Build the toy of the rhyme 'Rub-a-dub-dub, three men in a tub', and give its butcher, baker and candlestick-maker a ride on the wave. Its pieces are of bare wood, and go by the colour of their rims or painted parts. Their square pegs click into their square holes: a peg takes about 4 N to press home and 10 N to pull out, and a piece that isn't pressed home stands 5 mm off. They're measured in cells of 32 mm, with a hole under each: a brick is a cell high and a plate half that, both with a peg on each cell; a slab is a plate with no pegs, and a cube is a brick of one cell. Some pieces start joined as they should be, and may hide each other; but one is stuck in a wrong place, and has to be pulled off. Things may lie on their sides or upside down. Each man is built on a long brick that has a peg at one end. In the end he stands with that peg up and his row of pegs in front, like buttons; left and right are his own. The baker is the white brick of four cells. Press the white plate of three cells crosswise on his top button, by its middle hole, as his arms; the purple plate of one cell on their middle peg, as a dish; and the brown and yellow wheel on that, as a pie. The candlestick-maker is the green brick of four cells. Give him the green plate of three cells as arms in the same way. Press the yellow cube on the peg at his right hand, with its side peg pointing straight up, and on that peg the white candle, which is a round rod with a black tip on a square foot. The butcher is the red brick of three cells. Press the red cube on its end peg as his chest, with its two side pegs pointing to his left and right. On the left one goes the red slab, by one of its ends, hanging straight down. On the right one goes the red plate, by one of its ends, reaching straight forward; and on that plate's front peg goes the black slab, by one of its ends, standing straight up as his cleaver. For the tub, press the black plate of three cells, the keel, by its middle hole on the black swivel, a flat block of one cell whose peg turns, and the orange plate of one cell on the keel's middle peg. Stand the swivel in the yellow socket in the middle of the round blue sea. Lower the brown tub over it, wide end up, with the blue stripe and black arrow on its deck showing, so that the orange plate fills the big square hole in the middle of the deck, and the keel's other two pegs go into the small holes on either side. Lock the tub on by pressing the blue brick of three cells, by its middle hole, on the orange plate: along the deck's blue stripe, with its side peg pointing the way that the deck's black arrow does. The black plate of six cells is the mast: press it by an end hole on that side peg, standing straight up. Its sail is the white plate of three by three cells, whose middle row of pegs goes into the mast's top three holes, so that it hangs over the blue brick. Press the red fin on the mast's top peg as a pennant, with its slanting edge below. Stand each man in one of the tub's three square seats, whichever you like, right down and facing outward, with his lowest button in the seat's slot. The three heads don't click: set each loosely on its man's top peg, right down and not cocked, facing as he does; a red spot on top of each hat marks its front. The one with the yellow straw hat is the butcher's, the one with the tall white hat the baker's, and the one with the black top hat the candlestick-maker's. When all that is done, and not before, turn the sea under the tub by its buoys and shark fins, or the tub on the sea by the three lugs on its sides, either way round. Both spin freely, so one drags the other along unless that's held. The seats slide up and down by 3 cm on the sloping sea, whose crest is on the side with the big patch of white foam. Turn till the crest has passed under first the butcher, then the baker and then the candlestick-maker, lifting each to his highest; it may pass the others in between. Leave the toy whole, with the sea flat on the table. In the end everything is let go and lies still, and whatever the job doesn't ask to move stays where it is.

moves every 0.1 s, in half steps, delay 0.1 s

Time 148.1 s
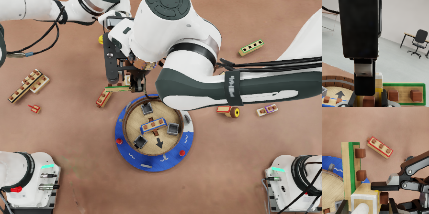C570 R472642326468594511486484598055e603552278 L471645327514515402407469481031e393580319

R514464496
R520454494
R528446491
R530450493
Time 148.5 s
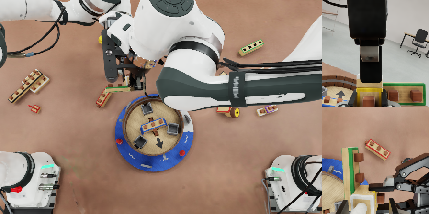C570 R472638326466593512487482598055e604551276 L471646327514515402406470482031e393580319

R530456493498496496500
R530462493498494496500
R528466493498494496500
R550468507498494496500
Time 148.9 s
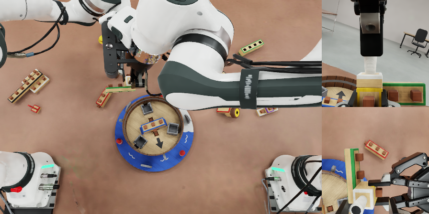C570 R474632325466593513489482598055e606549271 L471646327514515402406470482031e393580319

R570466519496492496500
R609474542496492498500
R641484561498492500500
R668496575498490500500
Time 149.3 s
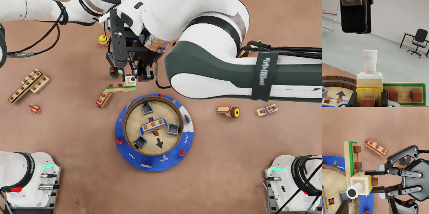C570 R481627329465593509487485598055e609547267 L471646327514515402406470482031e393580319

R684500582500490500500
R688502582498490502500
R684500578496490504500
R680498574496488506500
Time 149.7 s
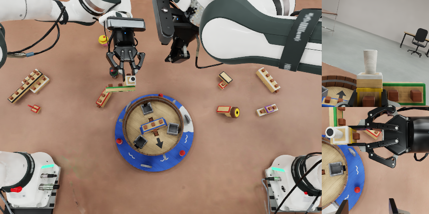C570 R505627343462592507484487598055e615544257 L471645327514515402406470482031e393580319

R674498572494488508500
R669498571492486510500
R665498571490486512500
R661496571490484514500
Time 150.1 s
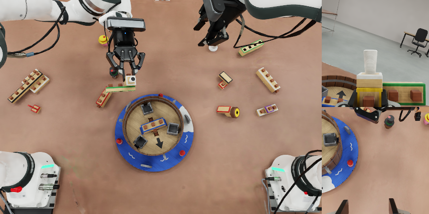C570 R531627357459591503481488598055e619544254 L471646327514515402406470482031e393580319

R658496573490484514500
R652496575490482516500
R644496579488482518500
R638500587488482518500
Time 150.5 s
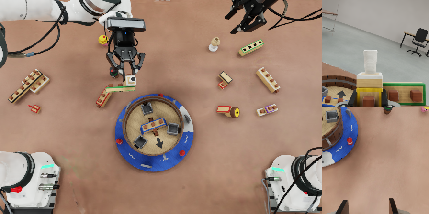C570 R558627368456590498477491597055e623543257 L471646327514515402406470482031e393580319

R636504595488480520500
R636512601486480520500
R638520603486480520500
R638530605488480520500
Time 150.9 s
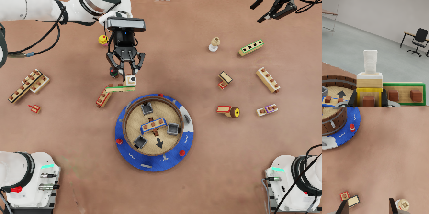C570 R581628380450586491473494596055e627545269 L471646327514515402406470482031e393580319

R640540605488480520500
R640554601488480518500
R638566599490480516500
R632588593490480516500
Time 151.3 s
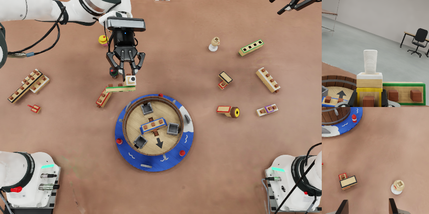C570 R603634394444582484468497595055e633552288 L471646327514515402406470482031e393580319

R626606587490480514500
R606626574492480514500
R589642564492482514500
R571656553494482514500
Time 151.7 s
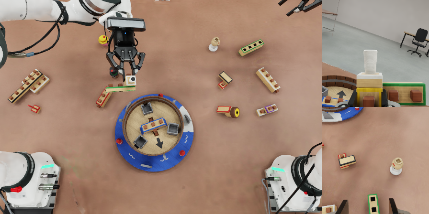C570 R621650405441577478464499593055e642566306 L471646327514515402406470482031e393580319

R561666543494482512500
R551662535494482512500
R545654529496484512500
R534632523498486512500
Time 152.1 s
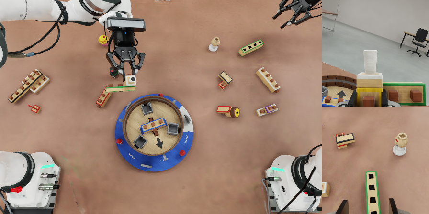C570 R630674410439574472460501592055e648584319 L471646327514515402406470482031e393580319

R528614519500488510500
R510588508500488508500
R494568498500490508500
R486544492502490508500
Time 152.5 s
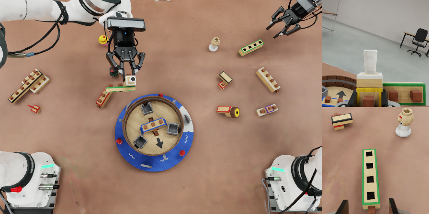C570 R632693412438572470458502591055e651598325 L471646327514515402406470482031e393580319

R484530492504492506500
R490516496504492504500
R494512496504492504500
R496510494504492504500
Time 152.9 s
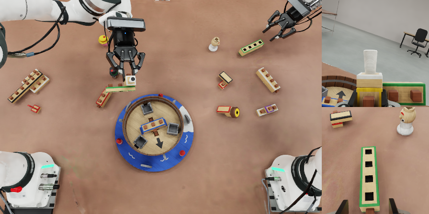C570 R631696412437571469457502590055e651601326 L471646327514515402406470482031e393580319

R498510494504492504500
R498510494504494504500
R498510494504494504500
R498510496502494502500
